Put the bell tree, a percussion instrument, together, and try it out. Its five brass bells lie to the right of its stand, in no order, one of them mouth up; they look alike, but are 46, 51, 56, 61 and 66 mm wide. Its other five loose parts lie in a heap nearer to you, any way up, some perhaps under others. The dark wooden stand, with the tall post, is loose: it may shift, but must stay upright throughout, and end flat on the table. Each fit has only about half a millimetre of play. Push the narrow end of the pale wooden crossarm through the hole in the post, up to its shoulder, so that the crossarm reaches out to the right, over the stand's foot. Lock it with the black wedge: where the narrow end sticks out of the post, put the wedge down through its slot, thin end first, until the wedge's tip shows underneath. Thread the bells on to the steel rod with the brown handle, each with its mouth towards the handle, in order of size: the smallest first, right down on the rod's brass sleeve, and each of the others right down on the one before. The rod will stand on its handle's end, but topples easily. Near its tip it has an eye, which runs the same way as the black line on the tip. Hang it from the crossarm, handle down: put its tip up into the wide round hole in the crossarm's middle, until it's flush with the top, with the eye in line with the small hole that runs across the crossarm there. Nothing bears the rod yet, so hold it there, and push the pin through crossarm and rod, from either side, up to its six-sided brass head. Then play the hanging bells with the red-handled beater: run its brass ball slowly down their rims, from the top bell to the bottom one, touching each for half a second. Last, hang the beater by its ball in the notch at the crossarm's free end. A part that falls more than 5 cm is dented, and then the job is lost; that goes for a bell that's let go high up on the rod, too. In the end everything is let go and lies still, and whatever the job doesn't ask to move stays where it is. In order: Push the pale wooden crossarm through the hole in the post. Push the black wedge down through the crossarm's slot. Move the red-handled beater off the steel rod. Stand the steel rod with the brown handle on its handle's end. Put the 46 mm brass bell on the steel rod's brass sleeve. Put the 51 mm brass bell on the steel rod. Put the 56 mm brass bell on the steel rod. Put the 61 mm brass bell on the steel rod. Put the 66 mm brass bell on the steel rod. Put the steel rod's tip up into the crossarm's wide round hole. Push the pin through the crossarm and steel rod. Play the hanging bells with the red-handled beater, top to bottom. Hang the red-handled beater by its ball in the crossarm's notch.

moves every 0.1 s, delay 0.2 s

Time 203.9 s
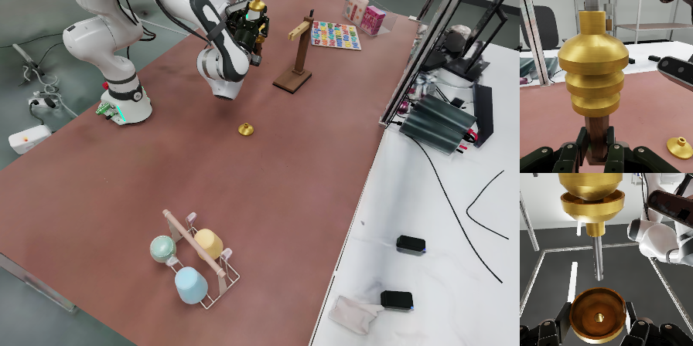C553 R504611523530448580406500534061e409556468 L507663531567533434430500429025e497566663

R510496528
R509498523
R509499518
R509501514
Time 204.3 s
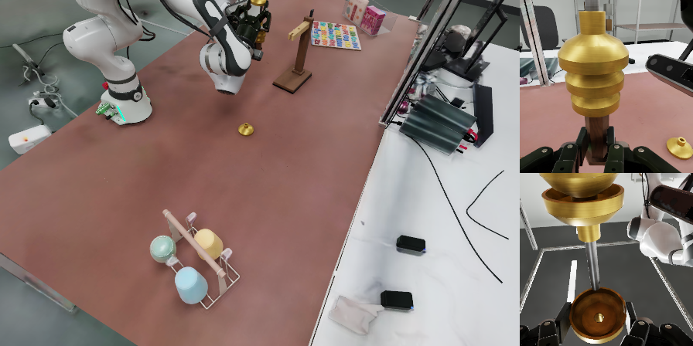C553 R505610529529448580406499534061e409556470 L507662531567533434430500429025e497566663

R509504510
R508506509
R508505507
R508507506
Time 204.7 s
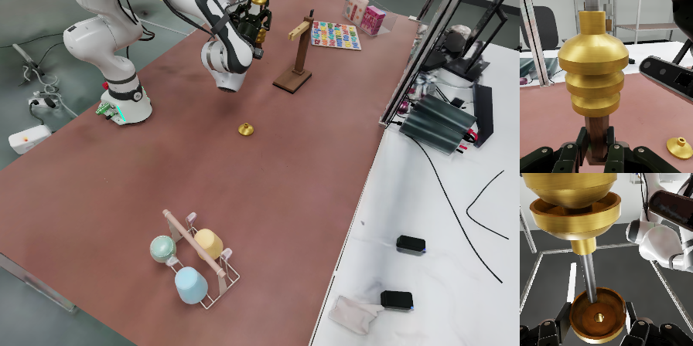C553 R505610532529449581406499533061e410556470 L507662531567533434430500429025e497566663

R507509506
R507510506
R507511506
R507510505
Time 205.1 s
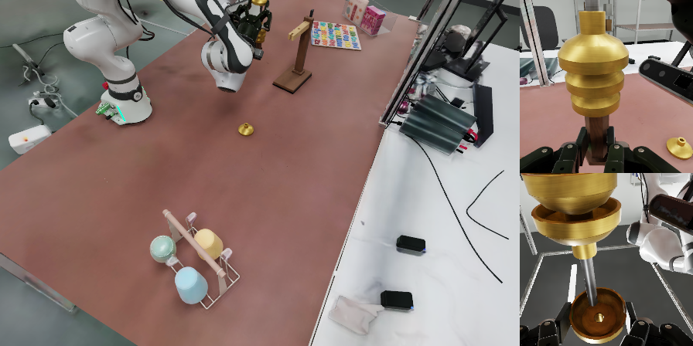C553 R506611532530449581406498534061e410556470 L507662531567533434430500429025e497566663

R506510505
R506508505
R506507505
R506505505
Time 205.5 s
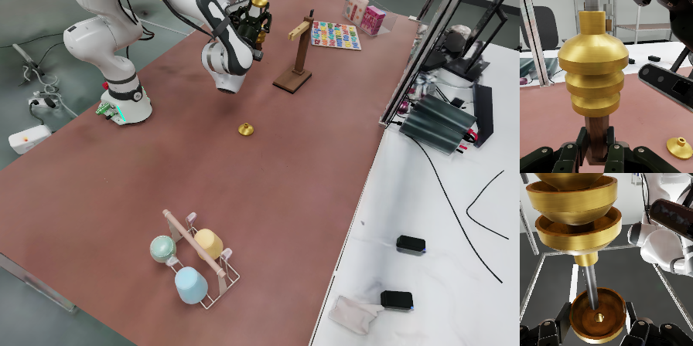C553 R506613532531449580406498534061e411557469 L507662531567533434430500429025e497566663

R506505505499499497490
R506505505499499497490
R505505505
R504505505
R502505503
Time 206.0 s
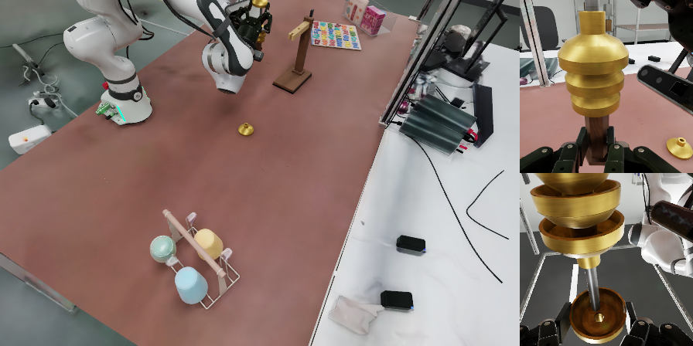C553 R507613532530449581406499534061e412557469 L507662531567533434430500429025e497566663

R500504501
R499502499
hold
R498498500
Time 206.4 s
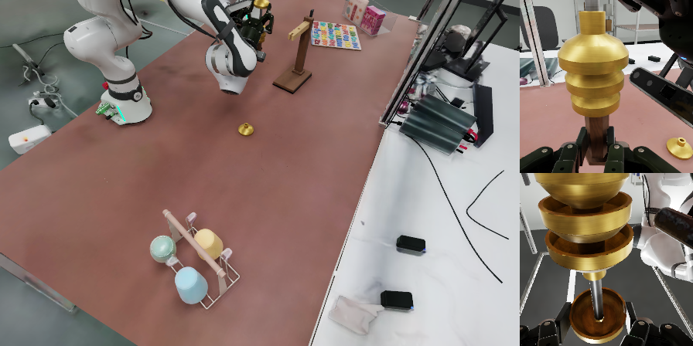C553 R508615533529449581406500534061e414559468 L507662531567533434430500429025e497566663

R497497501
R497497501
R497497501
R497497501
R497497501
R497497501
R497497501
R497497501
R497497501
R498498501
R498499500
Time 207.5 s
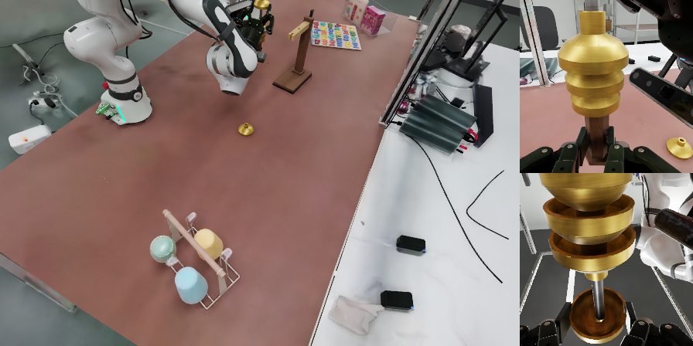C553 R508614533528449581406501533061e414559468 L507662531567533434430500429025e497566663

hold
hold
hold
hold
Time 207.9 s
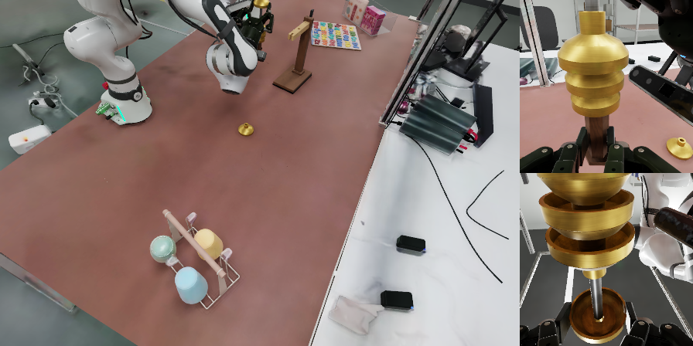C553 R507614534528449581406501533061e414559468 L507662531567533434430500429025e497566663

hold
hold
R501499498
R501499498
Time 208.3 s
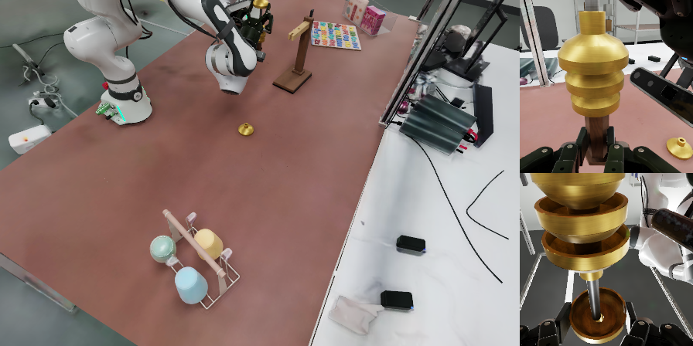C553 R507615534529449581406500533061e414559468 L507662531567533434430500429025e497566663

R501499498
R501500498
R501501498
R501502499
R501503499
R501503499
R501504499
R501505499
R502506499
R502507499
R502508499
R502508499
R502509500
R502509500
R502509500
R503508500
R503508500
R503508500
R503507500
R503506500
R503505500 L501498499
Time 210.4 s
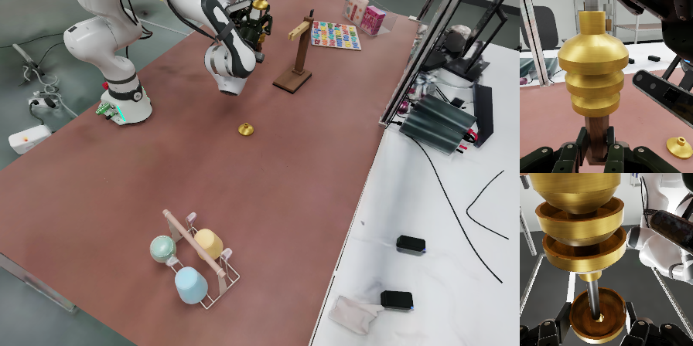C553 R507616533529449581406500534061e414559468 L507663531567534434429500429025e497566663

R503504500 L501497498
R503503500 L501496498
R501502500 L501496498
R500502501 L500496498
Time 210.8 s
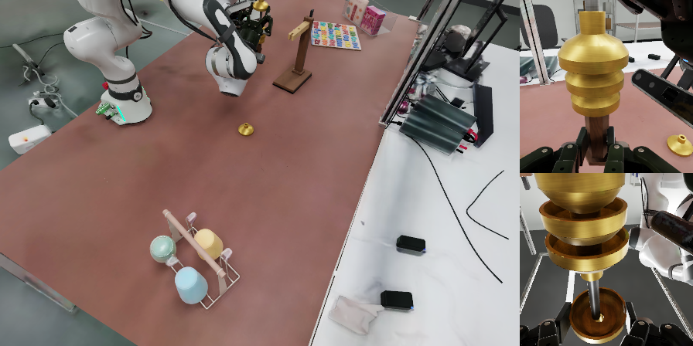C553 R507616533528449581406500533061e415560467 L507664532567534434429500429025e497566663

R499502501 L500496498
R499502501 L500496498
R499502501 L500496498
R499502501 L500496498
R499502501 L500496498
R499502501 L500496498
R499502501 L500496498
R499502501 L500496498
R499500502 L500496498
R499497502500500501490 L500496498
R500495502 L500496498
R501493502 L501497499
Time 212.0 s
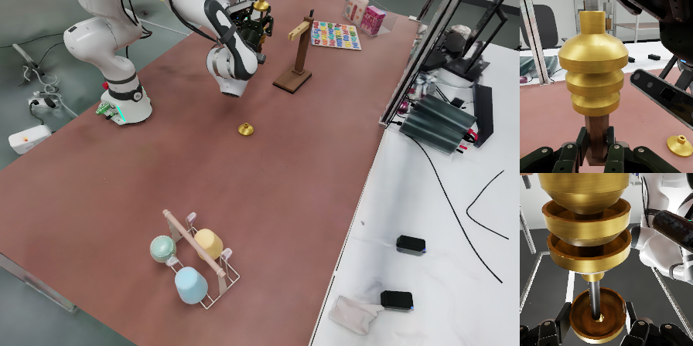C553 R507616533528448581406501533061e416560466 L507663531567534434430500429025e497566663

R501493503 L501498499
R501493503
R501494503
R501494503
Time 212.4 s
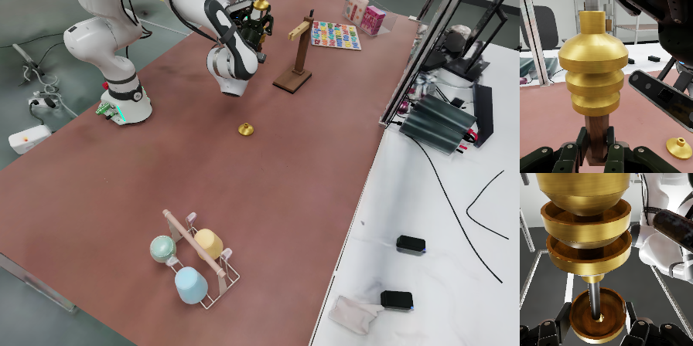C553 R507615533528447580406501533061e416560466 L507662531567533434430499429025e497566663

R501495503
R501496503
R501497503
R501498503
R501499503
R501499503
R501499503
R501499503
R501499503
R501499503
R501499503
R501499503
R501499503
R501499503
R501499503
R501499503
R501499503
R501499503
R501499503
R502498502500501503490
R502496501500501504490
R502496501500501504490
R502496501500501504490
R502496501500501504490
R502496501500501504490
R502496501500501503490
R502496501500501503490
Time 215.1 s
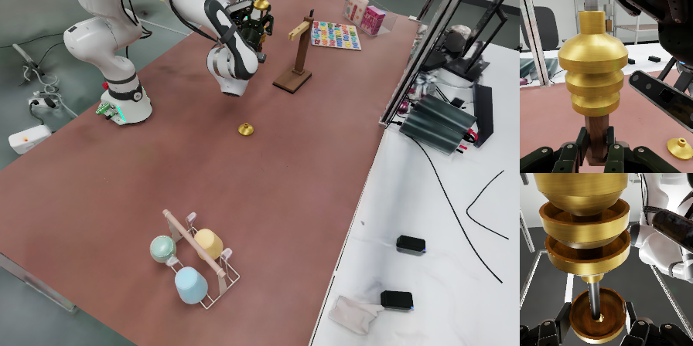C553 R507615533527447580406501533061e416560466 L507662531567533434430500429025e497566663

R502496501500501503490
R502496501
R502496501
R502496502
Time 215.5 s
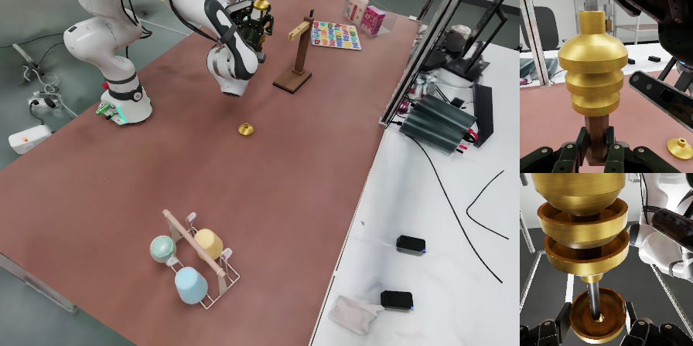C553 R508615533528447580405499532061e416560467 L507662531567533434430500429025e497566663

R501496502
R500495501
R499492500 L500506502
R499491500 L500511503
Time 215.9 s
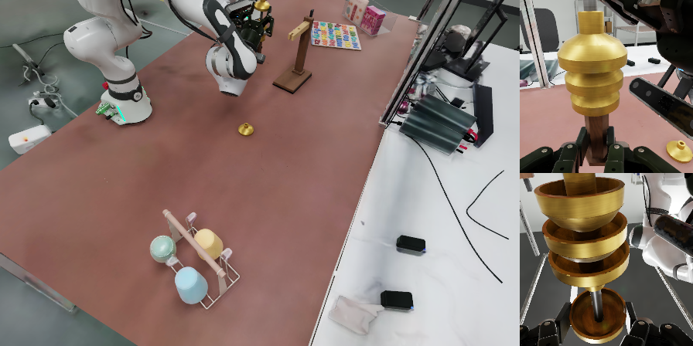C553 R508616533531449580406497534061e415559467 L507660530567532433430499429025e497566663

R499493500 L500513504
R499495500 L500513504
R500498499 L500512503
L500509501
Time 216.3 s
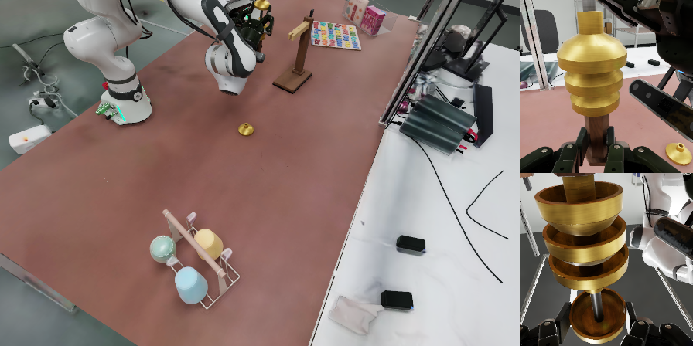C553 R508615534530449581406498534061e414559468 L507660531567532433430500429025e497566663

R500501497 L500505500
R500502497
R500503497 L501499499
R500504497 L501498499
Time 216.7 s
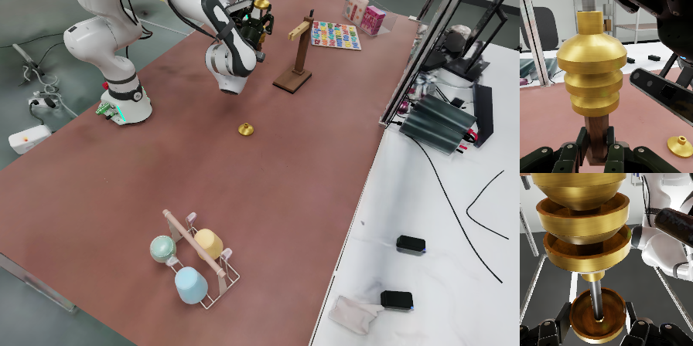C553 R508615534530449581406498534061e414559468 L507663531567533434429501429025e497566663

R500505497 L501498499
R500506497 L501498499
R500507497 L501498499
R500508497 L501498499
R500508497 L500498499
R500508497 L500498499
R501508497
R501508497
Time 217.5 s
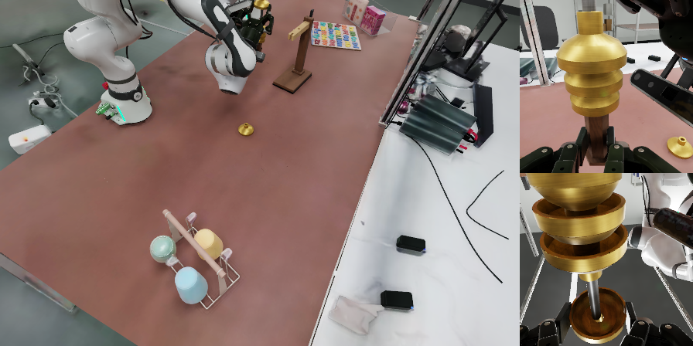C553 R508615534530449581406497534061e414559468 L507662531567533434430500429025e497566663

R501508497
R501507497
R500505498
R500504498 L501498501
R500503499 L501497500
R500503499 L501496500
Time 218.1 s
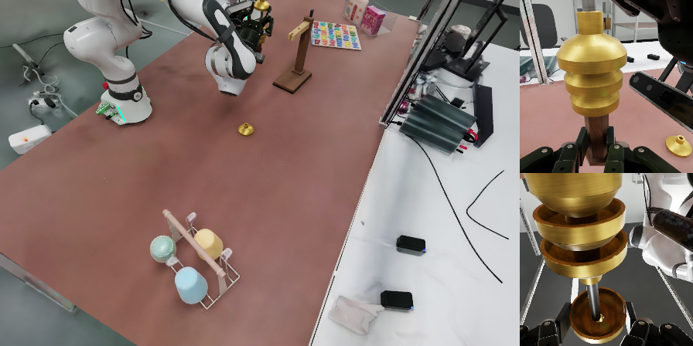C553 R508616534531448580406497534061e415560467 L507663531566534433429499429025e497566662

R500502499 L501496500
R499502500 L501496500
R499502500 L501496500
R499502501 L501496500
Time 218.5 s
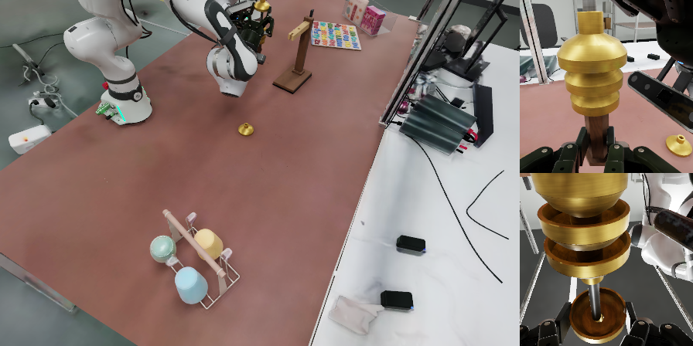C553 R508616533529447580406498534061e416560466 L507664531566534433429499429025e497566662

R499502501 L501496500
R499502501 L501496500
R499502501 L501496500
R499502501 L501496500
R499502501 L501496500
R499500501 L501496500
R499497500 L500496500
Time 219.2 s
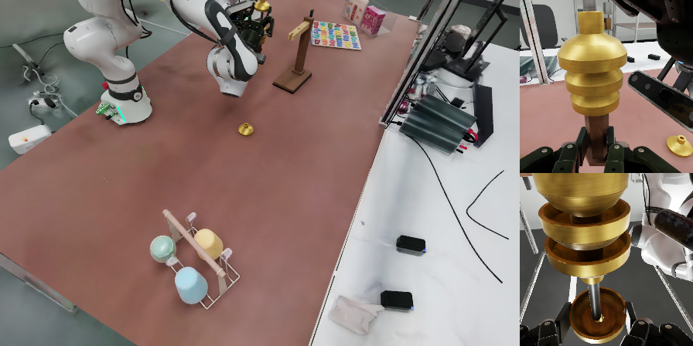C553 R508616533529447580406498533061e417561466 L507663531567534434430500429025e497566662

R499495500 L500496500
R499493500 L500497500
R499492500 L500497500
R499492500 L500498500
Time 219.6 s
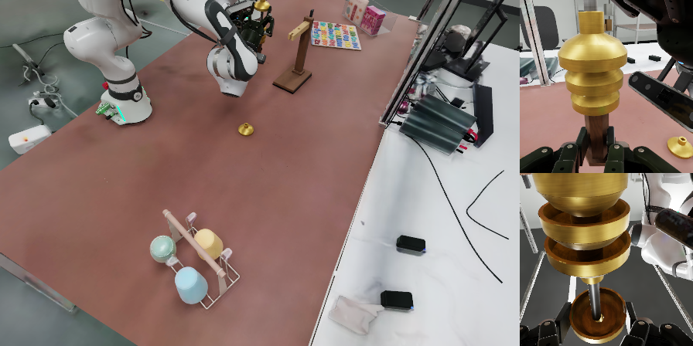C553 R508616533529447580406499533061e417561466 L507663531567533434430500429025e497566662

R499492500
R499493501
R499494501
R499496501
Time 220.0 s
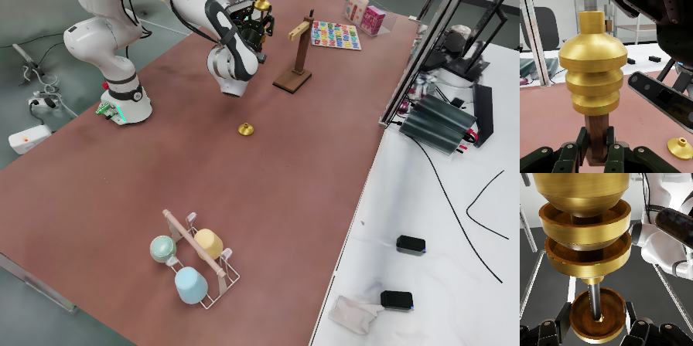C553 R508615533529447580406499533061e416561466 L507662531567533434430500429025e497566662

R499497501
R499498501
hold
R499499501
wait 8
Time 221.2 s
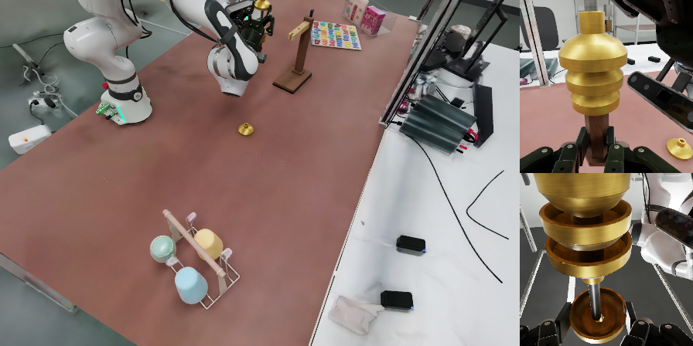C553 R508615533528447580406499533061e416560466 L507662531567533434430499429025e497566663

hold
hold
hold
hold
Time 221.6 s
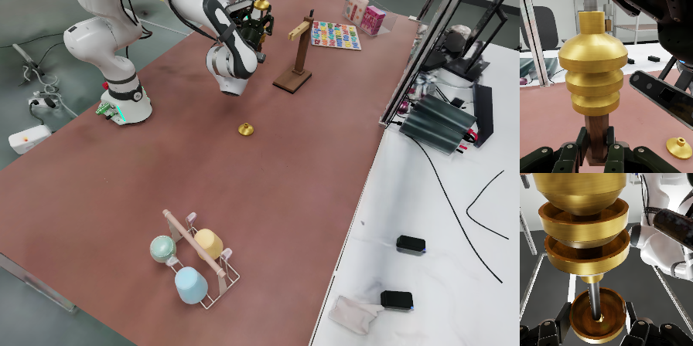C553 R508615533529449581406499533061e415559467 L507662531567533433430500429025e497566663

R502499499
R502499499
hold
hold
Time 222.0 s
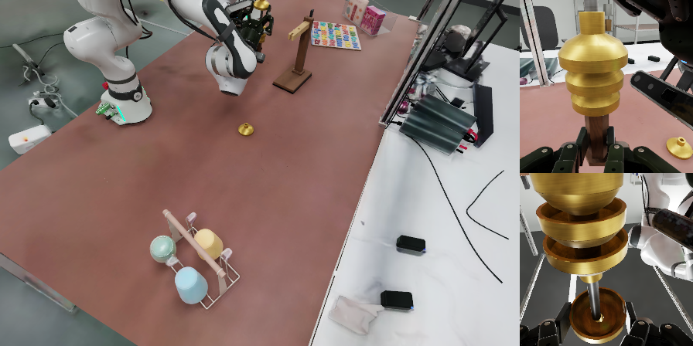C553 R508615533530449581406498533061e415559467 L507662531567533434430500429025e497566663

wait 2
R502498500
R502496501
R502496501
R502497501
R501497501 L498502500
R501497501 L498502500
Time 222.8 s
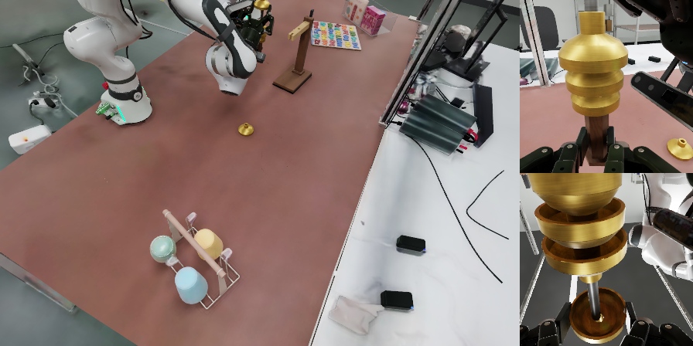C553 R508615533530448580406498534061e415559467 L507662531567533434430499429025e497566663

R501497500 L498502500
R501497500 L498502500
R501497501 L498502500
R501497501 L498502500
R501497500 L498502500
R501497500 L498502500
R501497500 L498502500
R501497500 L498502500
R501497500 L498502500
R501497500 L498502500
R501498500 L499502500
R501499500 L500502500
R501500500 L501502500
R501501500 L501502500
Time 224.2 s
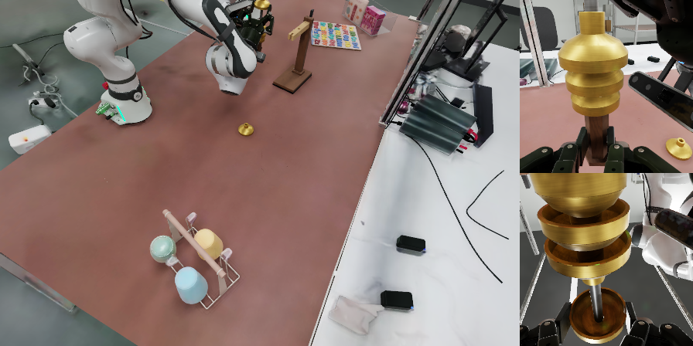C553 R508615533530449580406498534061e415559467 L507662531567533433430500429025e497566663

R501502500 L501502500
R501502500 L501502500
R501503500 L501502500
R501504500 L501502500
R500505500 L501502500
R500506500 L501502500
R500508500 L501502500
R500509500 L501502500
R500508500
R500508500
R500507500
R500507500
R500507500
R500507500
R500507500
R499506500
R499504500 L499498499
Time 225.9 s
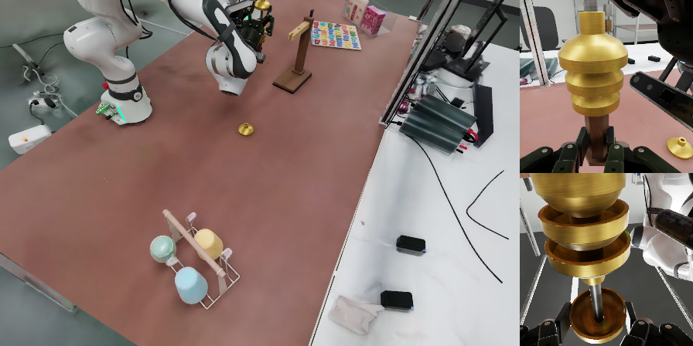C553 R509616533531449580406497534061e415560467 L507663531567533434430500429025e497566663

R499503500 L499497499
R498501501 L498496499
L498496499
R499497501 L498497500
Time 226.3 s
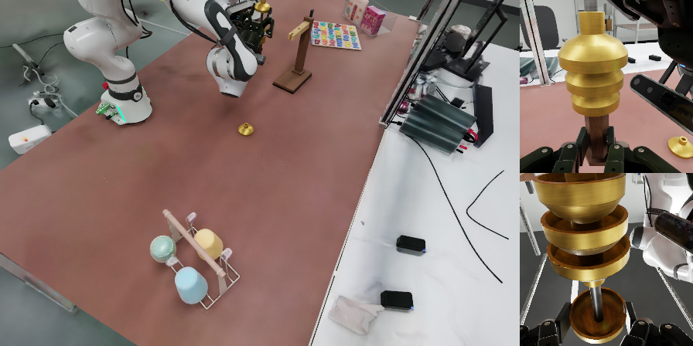C553 R509618533530448580406497534061e417561466 L507663531567533434430500429025e497566662

R499496501 L499498500
R499496501 L499499501
R499496501
R499497501
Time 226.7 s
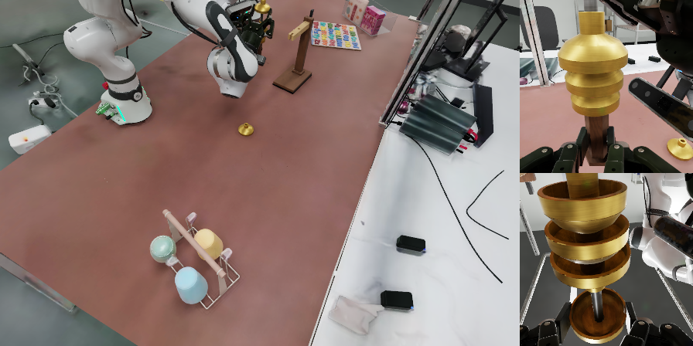C553 R509618533530448580406498534061e417561465 L507662531567533434430499429025e497566662

R499498501
R499498501 L499501501
R499498501 L499501501
L499501501
L499501501
L499501501
L499501501
L499501501
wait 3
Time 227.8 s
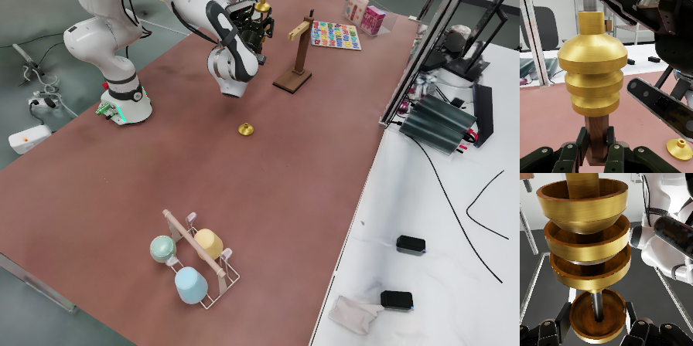C553 R509617533529448580406498533061e417561466 L507662531567533433430499429025e497566663

hold
hold
hold
R500502499
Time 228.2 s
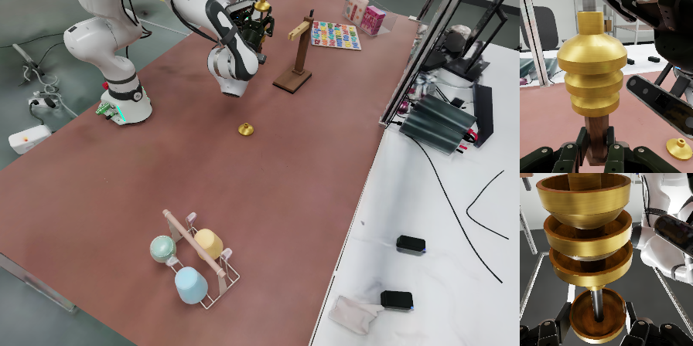C553 R508617534529448580406499533061e417561466 L507663531567533433430500429025e497566663

R500504499499500502490
R500506499
R500514499
R500521499498501501490
R500528500
R500532500
R500530500
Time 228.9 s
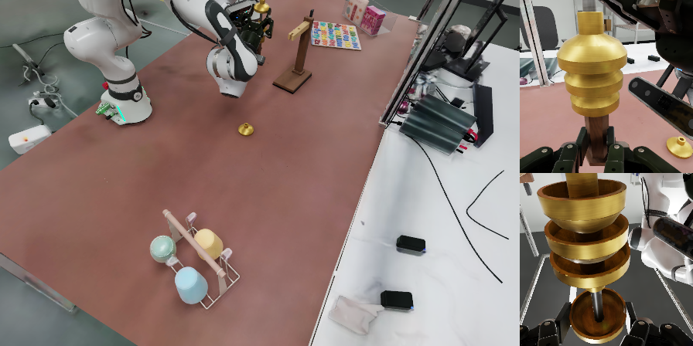C553 R508619534530449581406497534061e417561466 L507663531567533434430500429025e497566663

R501529500
R501527500
R502525500
R502521499
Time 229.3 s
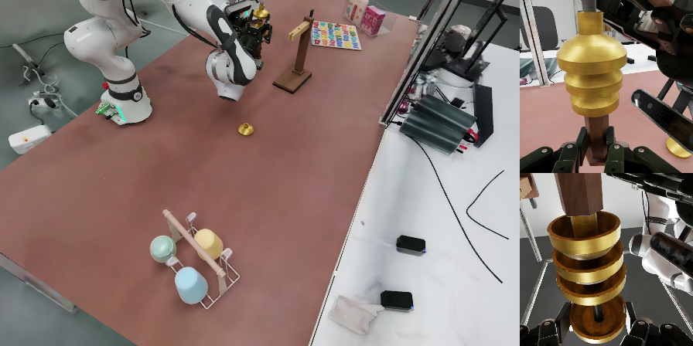C553 R508624534532451581406496534061e419562465 L506662531567533433429500429025e497566663

R503520499 L502501500
R503520499500499497490 L502500500
R503520499500499497490 L502500500
R503520499 L502500500
